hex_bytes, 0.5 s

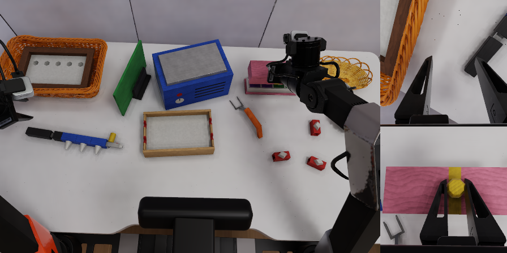R 263 635 472, 0 65 76, 100 0 -1, 18. L -412 651 341, 23 91 34, 40 24 -89, 46. Camera 744, 2 91 41, 100 -2 0

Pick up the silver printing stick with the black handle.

800800800800800800FFF7E09578BD5D4621B7A834
